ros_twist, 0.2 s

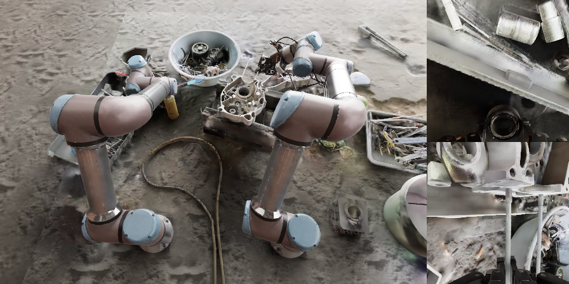R 780 -175 196, 21 64 -74, 23 71 67, 8. L 678 338 33, 0 -20 -98, 100 1 0, 44. Camera -112 14 1028, 49 3 -87, 3 -100 -1

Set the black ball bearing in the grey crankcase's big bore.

right_twist: {linear: {x: 0.000, y: 0.000, z: 0.000}, angular: {x: 0.00, y: 0.00, z: 0.00}}
right_gripper: {position: 0.000}
left_twist: {linear: {x: 0.000, y: 0.000, z: 0.000}, angular: {x: 0.00, y: 0.00, z: 0.00}}
left_gripper: {position: 0.004}
